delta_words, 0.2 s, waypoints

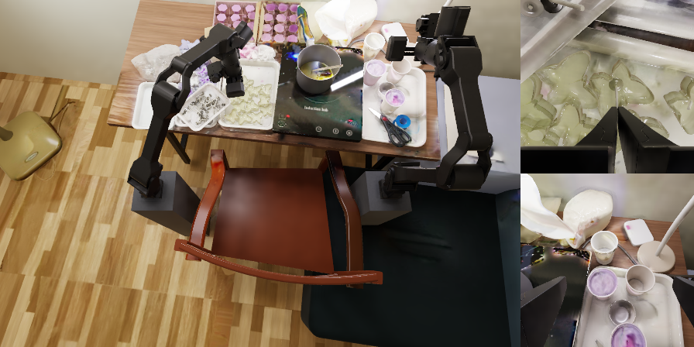R 430 705 620, 2 65 76, 100 -1 -2, 86. L -94 953 663, 8 100 0, -12 1 99, 0. Camera 993, -1 95 32, 100 1 0

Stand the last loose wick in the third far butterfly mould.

R right 0 tipaway 0 L down 3 away 1 tipaway 0
